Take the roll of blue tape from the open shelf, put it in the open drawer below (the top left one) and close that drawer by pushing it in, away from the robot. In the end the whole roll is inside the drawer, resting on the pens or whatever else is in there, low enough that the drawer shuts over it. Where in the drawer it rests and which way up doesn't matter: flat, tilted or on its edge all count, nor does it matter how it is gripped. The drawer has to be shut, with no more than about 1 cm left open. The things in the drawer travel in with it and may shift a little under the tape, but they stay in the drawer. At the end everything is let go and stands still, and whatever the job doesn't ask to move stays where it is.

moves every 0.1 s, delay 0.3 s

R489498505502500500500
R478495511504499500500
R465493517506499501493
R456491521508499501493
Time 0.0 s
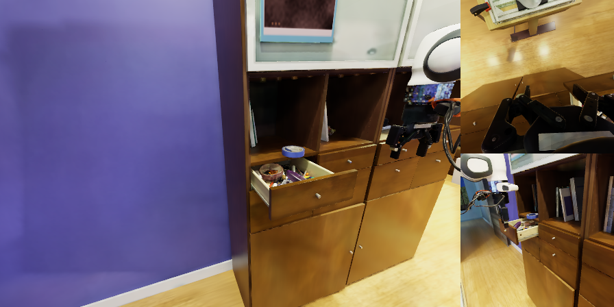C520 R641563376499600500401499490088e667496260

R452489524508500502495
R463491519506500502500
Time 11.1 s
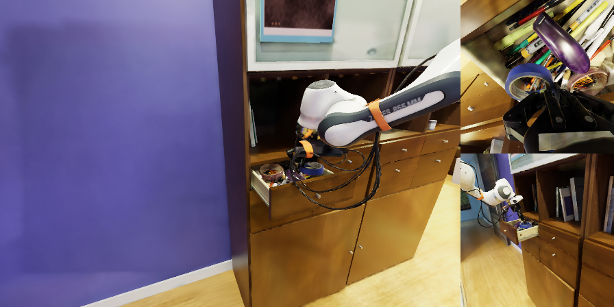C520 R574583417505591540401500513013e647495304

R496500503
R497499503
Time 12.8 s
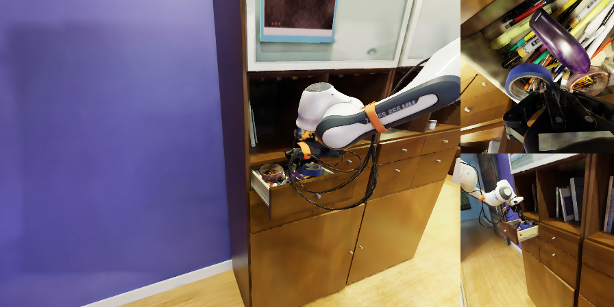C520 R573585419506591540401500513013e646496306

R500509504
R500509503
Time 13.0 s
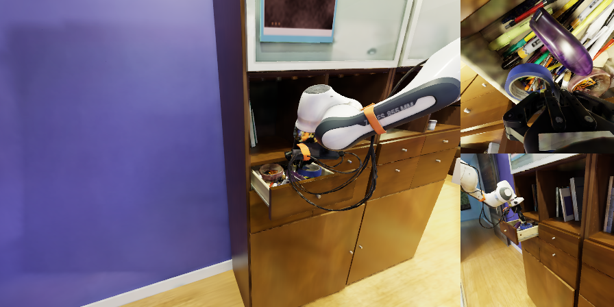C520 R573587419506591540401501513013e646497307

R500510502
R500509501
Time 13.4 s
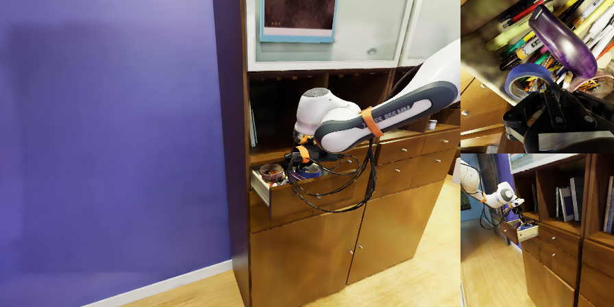C520 R572589419506591540401501513013e646497309

hold
hold
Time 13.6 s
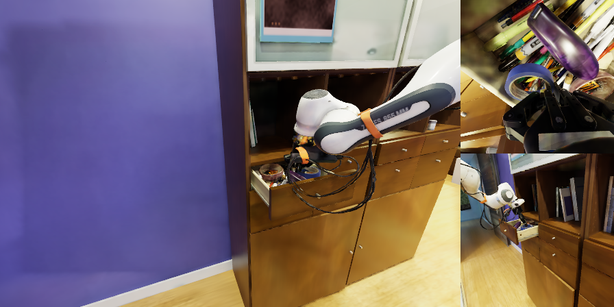C520 R572590420506591540401501513013e646497309

hold
hold
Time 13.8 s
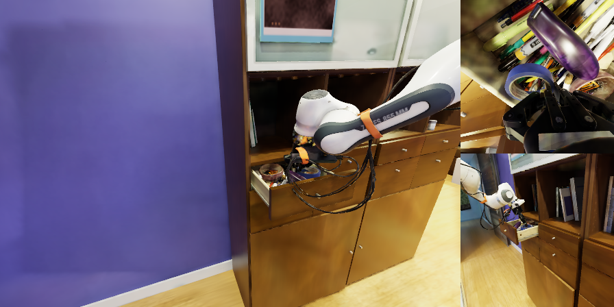C520 R572590420506591540401501513013e646497309

R500500499500500500518
R500499499500500500518
R500500499500500500518
R501500499500500500508
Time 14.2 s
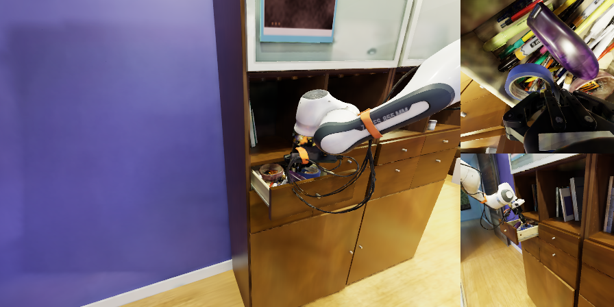C520 R572590420506591540401501513013e646497309

hold
hold
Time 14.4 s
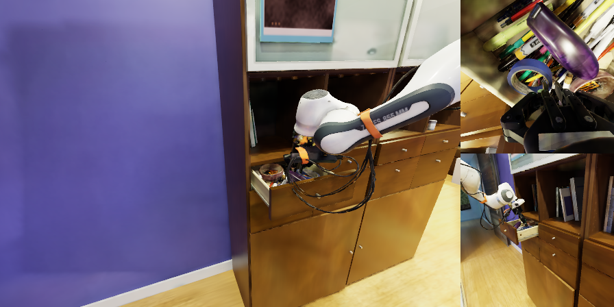C520 R572589420506591540401501513031e646497309

hold
hold
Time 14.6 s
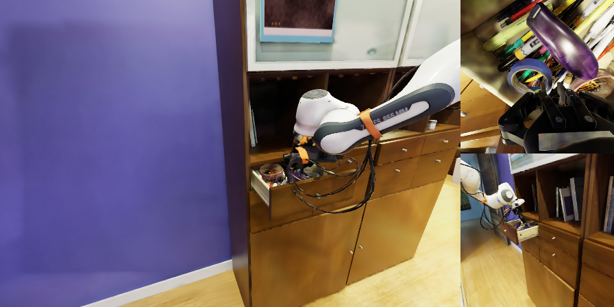C520 R572589420506591540401501513030e646497309

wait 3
R503488496
R506477493
R508457485
R510443476499498500500
R512447465500495499500
R513458456500492499500
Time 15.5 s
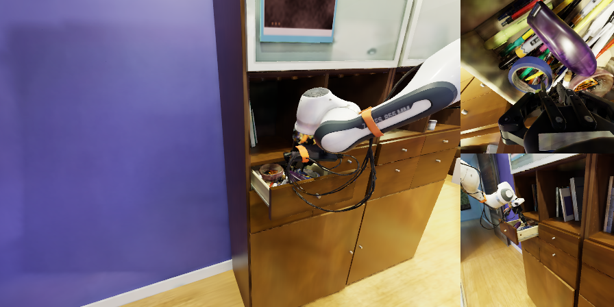C520 R573585420506591541401500514030e647496306

R515472450500491499500
R518487446500490499500
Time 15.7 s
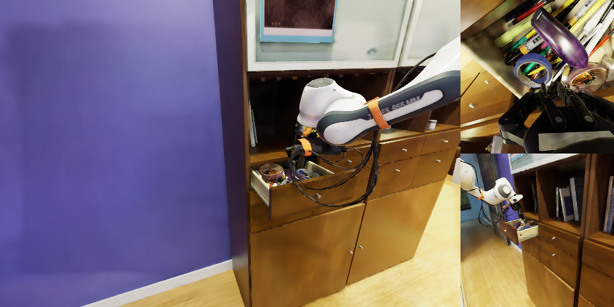C520 R574576417505590542401500513030e648495301

R520496445501489499500
R521501445502488500500
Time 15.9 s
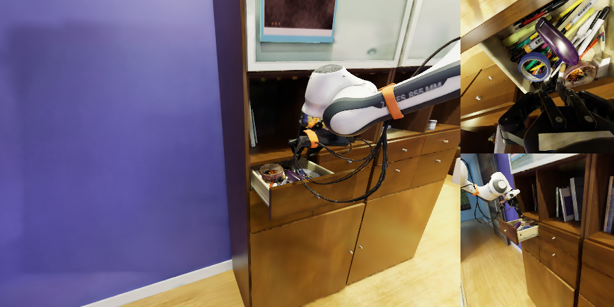C520 R575570411503590544400499509030e651493294

R516502460502490501500
R516502460503490501500
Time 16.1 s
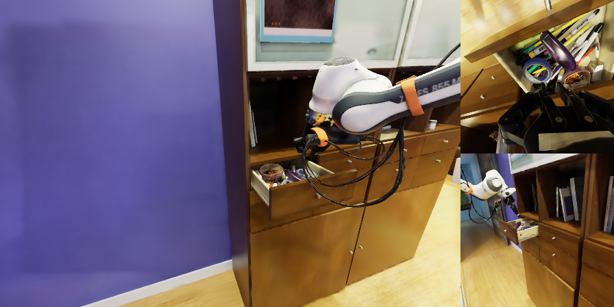C520 R577568404503590544400501505030e654492287

R515502459503489501500
R515502454503488502500
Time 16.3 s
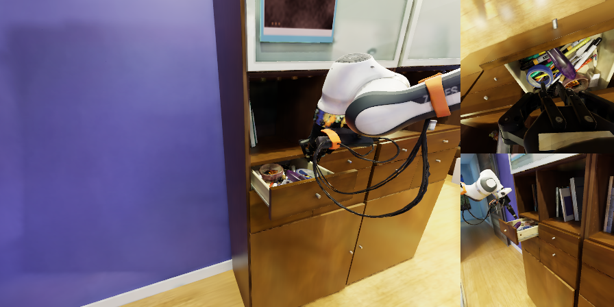C520 R580568395501589545400501500030e657492278

R511501464502490502500
R513503462503490502500
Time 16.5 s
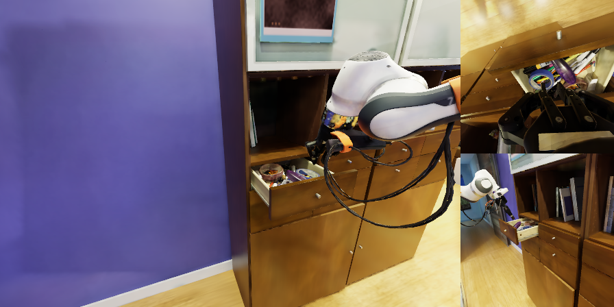C520 R581569392500589546400501497030e660493273

R513506460504488502500
R513509458504487502500
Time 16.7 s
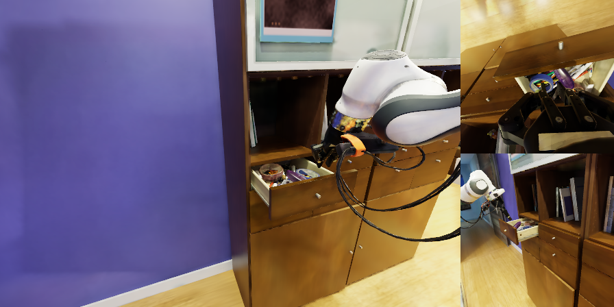C520 R583569386497588547400501493030e663494268

R511522465504487502500
R509533474504487502500
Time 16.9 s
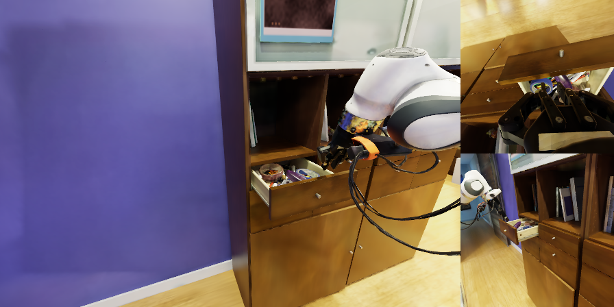C520 R584569381495588548401501489030e667495262

R507532484503490501500
R503534496503491501500
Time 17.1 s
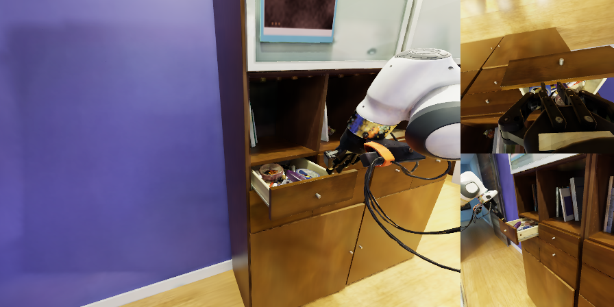C520 R586571375492587549401501483030e671497258

R499532505503492501500
R496523513502493501500
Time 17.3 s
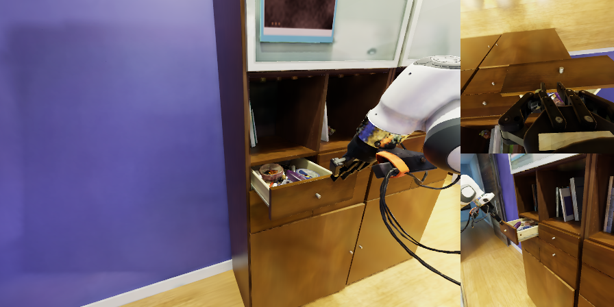C520 R587577372489586550402500478030e673498255

R496514521502495500500
R495506526501497499500
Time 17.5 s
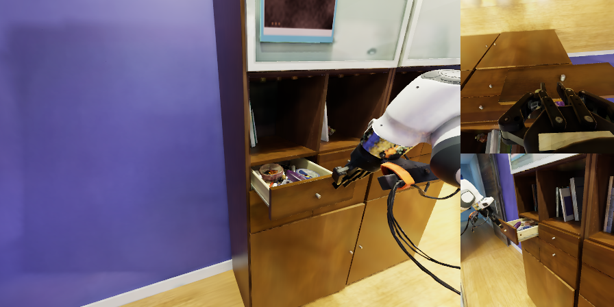C520 R587581371487585550403500475030e674498255

R495502528501498499500
R493499530
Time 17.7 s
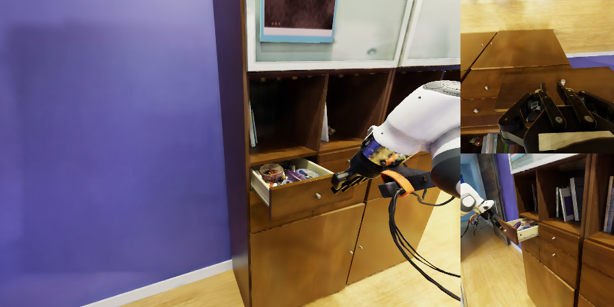C520 R586584372485585550404499473030e673498256

R492499532502498498500
R490499537502498498500
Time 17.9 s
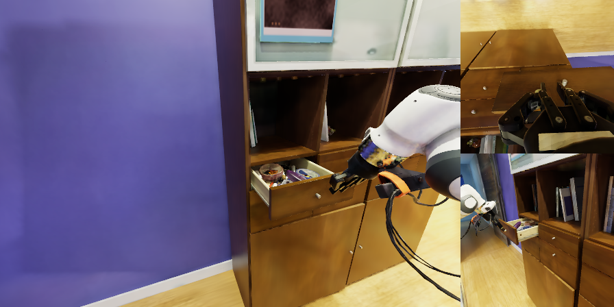C520 R586585374485585550404499473030e671497258

R488500542501498498500
R485500550
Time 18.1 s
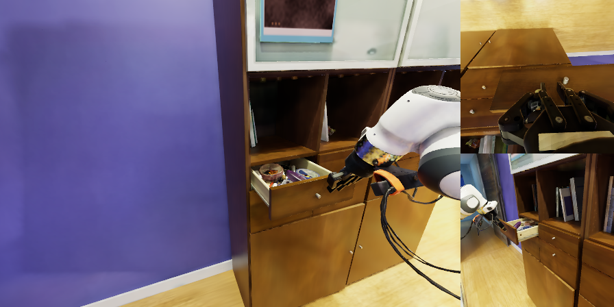C520 R585585377485585550404499473030e669496261

R483500558
R484500554
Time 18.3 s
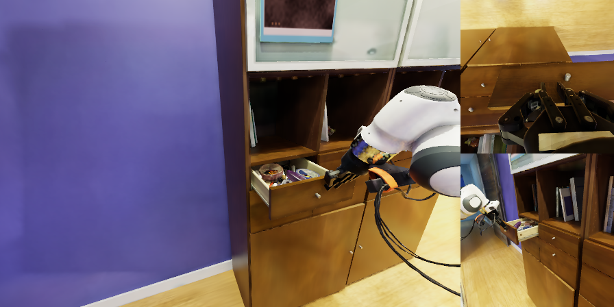C520 R585585380485585550404499473030e667495264

R483500556
R483500558
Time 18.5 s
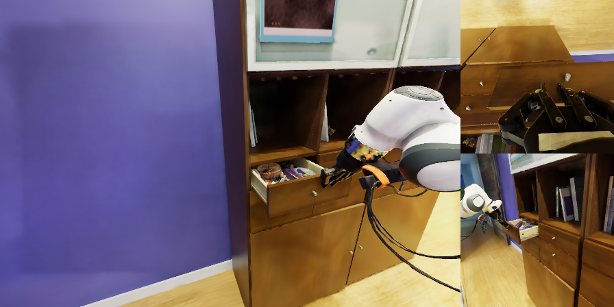C520 R583585385486585550404500473030e664494268

R484500552
R483500555502497500500
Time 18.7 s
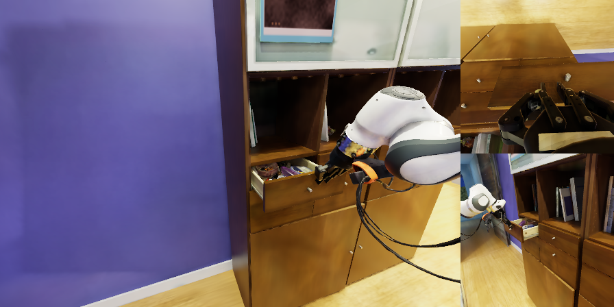C520 R581585393486585550404500474030e660492275

R482500558502497500500
R484500552
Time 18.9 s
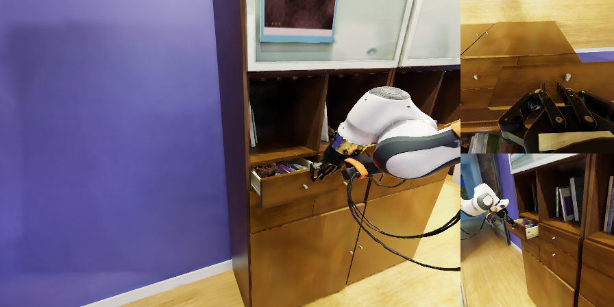C520 R580585397486586550404500474030e658492279

R484500551
R485500548
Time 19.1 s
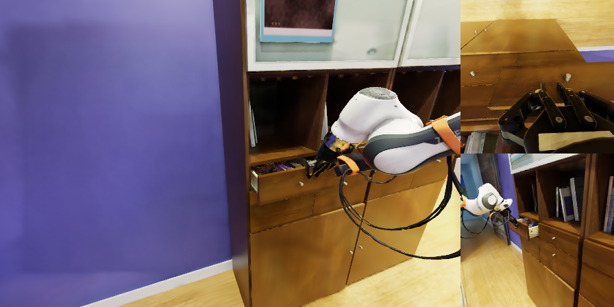C520 R578585403486585550404500473030e656492285

R488500539
R489500536
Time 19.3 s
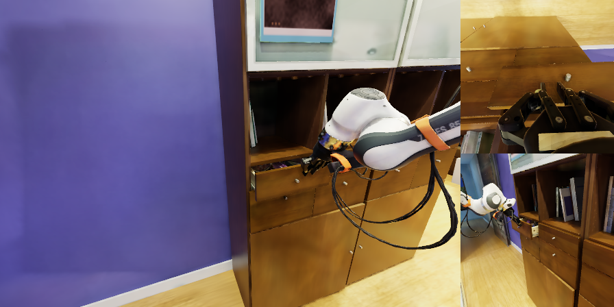C520 R576585408486585550404500473030e654492290

R490500532
R491500529
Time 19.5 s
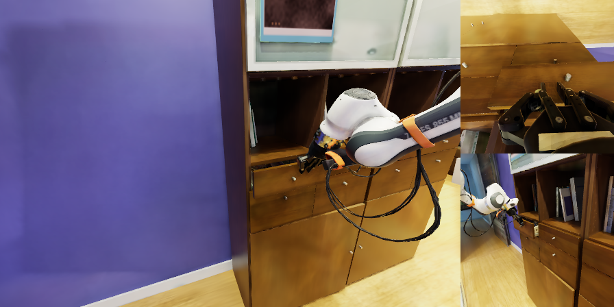C520 R575585413486585551404500473030e653493294

R492500527
R493500525
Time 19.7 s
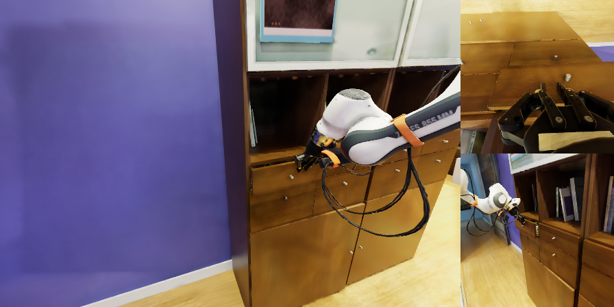C520 R574585416486585551404500473030e652493296

R494499523
R494499522
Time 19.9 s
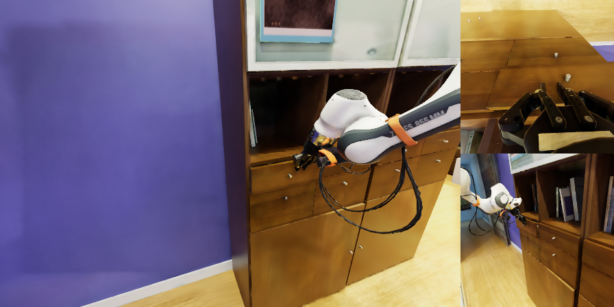C520 R573585418485585551404500473030e651494299

R494499522
R495499522
